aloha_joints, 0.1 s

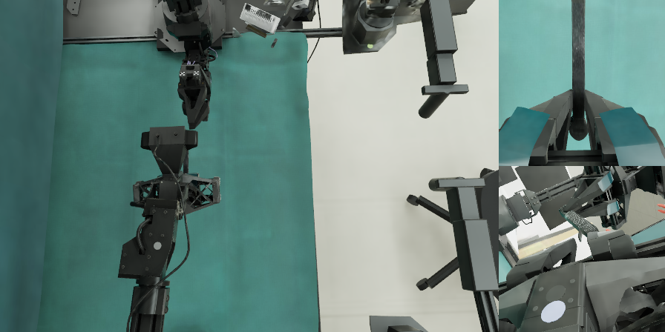R joints 14 10 66 14 -95 -92, -40 -95 216, -1 94 34, 2 -34 94, 14. L joints -6 -2 4 3 68 -8, -30 48 247, 1 -34 -94, -100 -2 0, 7. Camera -158 181 984, 0 -22 -98, -100 3 -1
[-0.104, -0.032, 0.066, 0.054, 1.179, -0.136, 0.11, 0.240, 0.174, 1.152, 0.238, -1.662, -1.598, 0.21]

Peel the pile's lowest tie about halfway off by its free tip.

[-0.104, -0.030, 0.074, 0.051, 1.180, -0.128, 0.00, 0.232, 0.186, 1.152, 0.244, -1.665, -1.610, 0.20]
